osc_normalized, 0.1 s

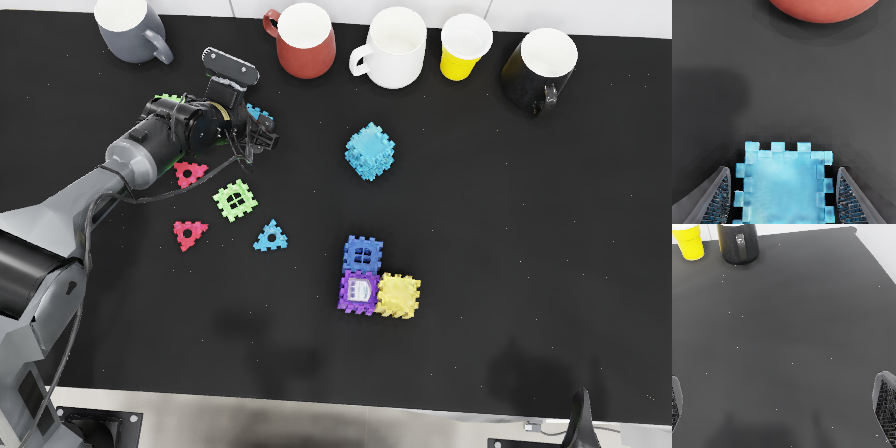R 97 -330 201, 89 -12 -44, -15 -99 -2, 100. L 486 134 13, 49 -22 -84, -39 -92 1, 56. Camera 98 -28 798, 28 2 -96, 8 -100 0

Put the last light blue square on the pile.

[0.000, 0.000, 0.000, 0.000, 0.000, 0.000, -1.00, -0.002, 0.000, 0.017, 0.000, 0.000, 0.000, 0.16]
